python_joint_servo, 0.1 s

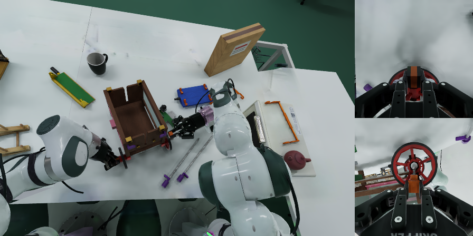R joints -130 -42 125 -115 83 61 43, 440 -118 89, -45 87 -22, -88 -39 26, 22. L joints -10 -15 -26 -155 -52 138 -107, 322 120 55, -9 -43 -90, 88 39 -27, 23. Camera 150 11 868, 43 -18 -89, -2 -98 19
right.servo_j([-2.266, -0.732, 2.173, -2.009, 1.444, 1.069, 0.749])
right.gripper.move(0.022)
left.servo_j([-0.167, -0.262, -0.448, -2.710, -0.910, 2.414, -1.870])
left.gripper.move(0.023)

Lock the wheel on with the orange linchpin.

right.servo_j([-2.271, -0.746, 2.179, -2.011, 1.443, 1.072, 0.732])
right.gripper.move(0.000)
left.gripper.move(0.000)
